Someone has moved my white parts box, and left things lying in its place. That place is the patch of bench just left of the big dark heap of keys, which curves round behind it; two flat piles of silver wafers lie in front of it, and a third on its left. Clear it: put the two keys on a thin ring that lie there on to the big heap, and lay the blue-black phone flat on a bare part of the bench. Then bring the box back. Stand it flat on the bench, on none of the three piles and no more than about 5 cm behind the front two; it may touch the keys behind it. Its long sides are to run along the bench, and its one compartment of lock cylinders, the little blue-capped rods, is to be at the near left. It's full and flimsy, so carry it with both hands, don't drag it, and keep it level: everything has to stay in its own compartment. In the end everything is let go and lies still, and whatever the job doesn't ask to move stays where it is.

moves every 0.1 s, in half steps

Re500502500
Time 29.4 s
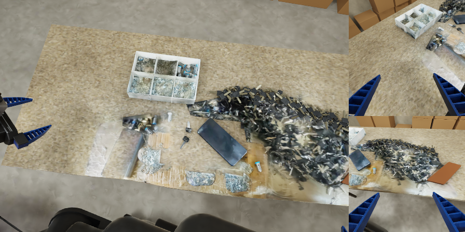C570 R625668237495557582600503504102e585633131 L409670314561559553565502424102e389643217

R499502504503500501500e503508501
R499506509505498503500e504518505
R496510514508496504500e507528508
R493514519509496508500e509536510
R491518526511496509500e511544515
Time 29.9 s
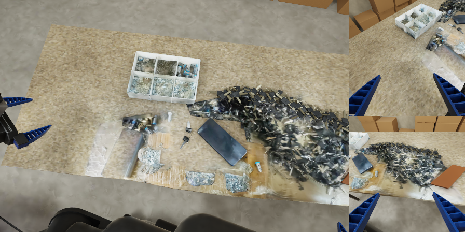C570 R624670240491552585600507507102e587639133 L409670314561559553565502424102e389643217

R488520533513492508500e512552519
R481522540514490510500e517560526
R476522550516488512500e517564532
R466524559519486513500e519568540
R456524566517482514500e520572548
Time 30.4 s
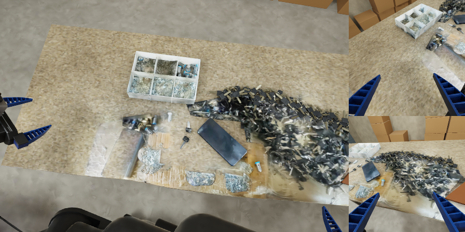C570 R618677252477539589597514519102e591655141 L409670314561559553565502424102e389643217

R446524576517478515500e523572558
R435518586521476514500e522572569
R420516591521472512500e520570577
R404510593518468511500e522566588
R390504598518464509500e521560598
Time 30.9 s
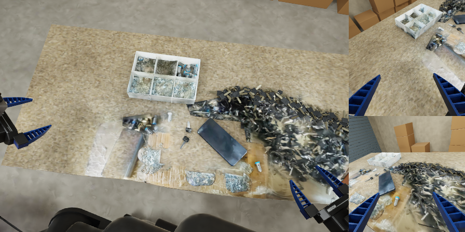C570 R598681274452521585587519545102e596672160 L409670314561559553565502424102e389643217

R373496597521458506500e520552609
R360488593520454504500e518544616
R348484584520452502500e514534624
R338478572520450496500e509522627
R330478558518448492500e506510630
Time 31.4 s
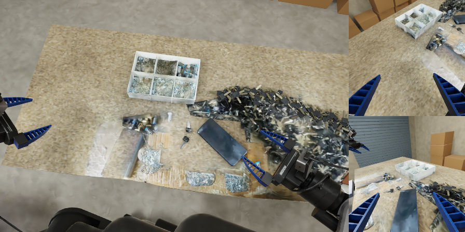C570 R560679295421508560561509579102e600680190 L409670314561559553565502424102e389643217

R327476542519444488500e501498634
R327482523519444481500e494486634
R331486510520444477500e489474630
R340496492521444472500e486462626
R355506479521444468500e479452620
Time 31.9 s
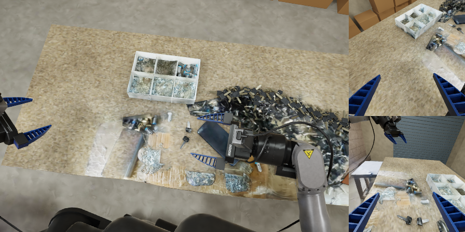C570 R518677298404520518515486598102e598675222 L409670314561559553565502424102e389643217

R371518470522446464500e473444613
R391530467523448461500e471436606
R413540465522452457500e468428596
R438548469523454455500e464424585
R461552475525456452500e459422576
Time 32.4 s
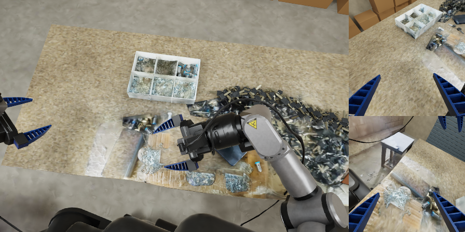C570 R495686290417554484464471588102e590658247 L409670314561559553565502424102e389643217

R483554485524462450500e458420566
R503552495525464452500e459420555
R519548507525468452500e458420547
R533542517525472452500e457422537
R544532526523474455500e459426530
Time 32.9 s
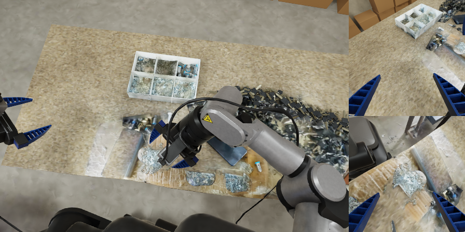C570 R498699291453586480429477566102e579639259 L409670314561559553565502424102e389643217

R551522534522480455500e459432523
R553512540522484457500e461436517
R551502541522484464500e466442511
R553496540519486467500e471448507
R548492537516490470500e472456505
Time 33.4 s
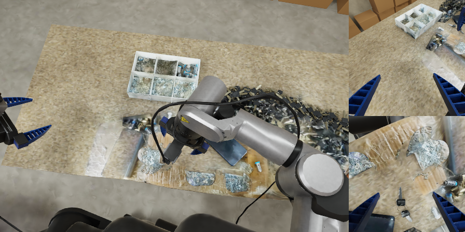C570 R512701301487599493415493553102e571624263 L409670314561559553565502424102e389643217

R541490535513492475500e475464502
R532488530511494482500e484472501
R526490521508496487500e489480499
R514494512506498492500e494488500
R508498504e496494499
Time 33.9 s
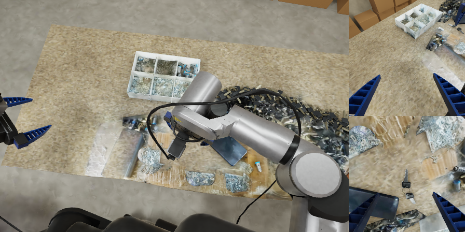C570 R518699306500600500413500549102e567618263 L409670314561559553565502424102e389643217

R503500501
hold
hold
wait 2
R498508501500500500460
R497518499500500500460
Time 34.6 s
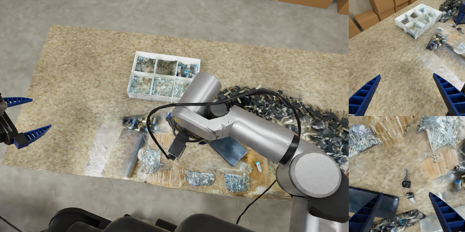C570 R518699306500600500413500549078e567618263 L409670314561559553565502424102e389643217

R497522499500500500460
R499520498499500498476e489484499
R499518498499500498489e487478498
R506514505
R503514501
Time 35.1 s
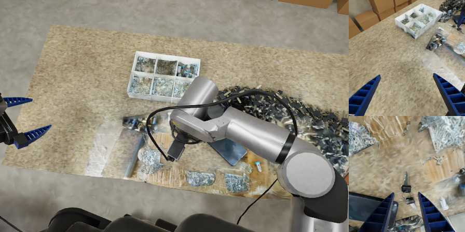C570 R518704306500600500413500549046e565617263 L409670314561559553565502424102e389643217

R500514500
R502514499e494490500
R499512498e493486498
R503506501
R500508500
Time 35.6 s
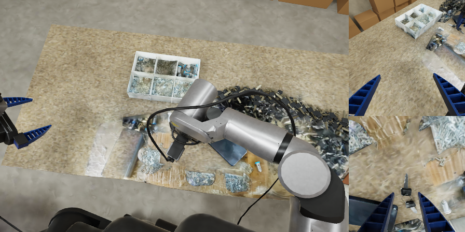C570 R518706306501600500413500549046e564616263 L409670314561559553565502424102e389643217

R500508500
R499510498
R499510498
R499508498e496492499
R502508499e496492499
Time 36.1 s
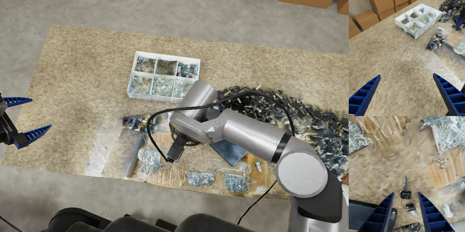C570 R518708306500600500413500549046e563616263 L409670314561559553565502424102e389643217

R503506501
R500508500
R499508498
R499510498
R499510498
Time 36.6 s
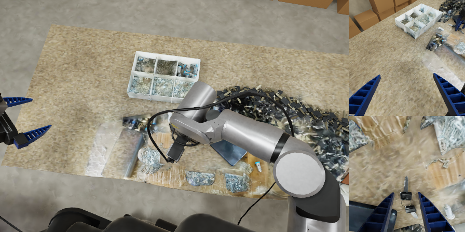C570 R518710306500600500413500549046e563616263 L409670314561559553565502424102e389643217

R499508498
hold
hold
hold
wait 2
R500500500500500500460
